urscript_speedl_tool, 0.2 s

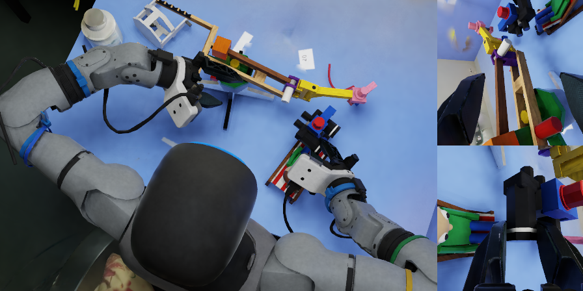R 184 894 195, -20 57 79, 47 -66 59, 24. L 13 802 274, 86 50 -10, -50 80 -32, 64. Camera 1008, 0 98 22, 100 0 0

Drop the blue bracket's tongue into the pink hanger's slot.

speedl(in_tool([-0.052, 0.018, 0.089, -0.23, -0.05, 0.48]), a=5) # right
rq_move(255) # right
speedl(in_tool([0.000, 0.000, 0.000, 0.00, 0.00, 0.00]), a=5) # left
rq_move(54) # left
